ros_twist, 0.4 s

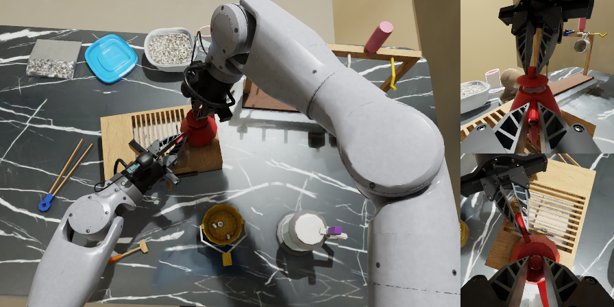R 473 57 158, -21 36 -91, 87 49 -1, 15. L 430 88 119, 78 -61 -14, -62 -79 0, 9. Camera 164 3 854, 30 -3 -95, 3 -100 4

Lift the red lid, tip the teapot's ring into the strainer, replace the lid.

right_twist: {linear: {x: -0.002, y: -0.001, z: -0.012}, angular: {x: 0.00, y: 0.02, z: -0.02}}
right_gripper: {position: 0.000}
left_twist: {linear: {x: 0.000, y: 0.000, z: 0.000}, angular: {x: 0.00, y: 0.00, z: 0.00}}
left_gripper: {position: 0.000}
